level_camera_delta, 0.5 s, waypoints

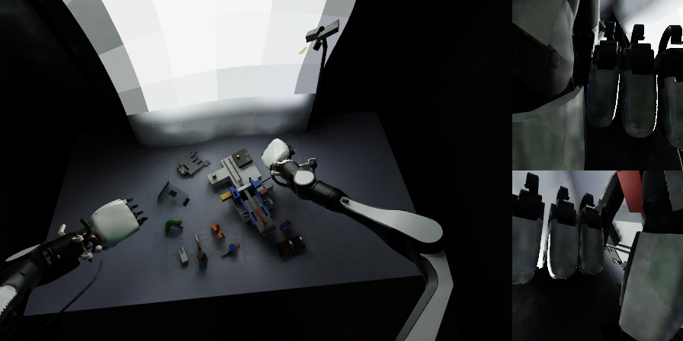R 103 873 448, -18 98 -12, 55 0 -84, 18, tips 51 96 64, 57 55 70, 21 75 0, 32 74 -16, 44 72 -32. L -350 757 203, 17 98 -9, 71 -5 70, 15, tips 37 -92 66, 39 -56 72, 15 -76 5, 30 -74 -7, 46 -73 -20. Camera 953, 0 89 45, 100 0 0

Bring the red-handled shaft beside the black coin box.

R500500500501500499493 L500500500500500500505t500500500i500500500m500500500
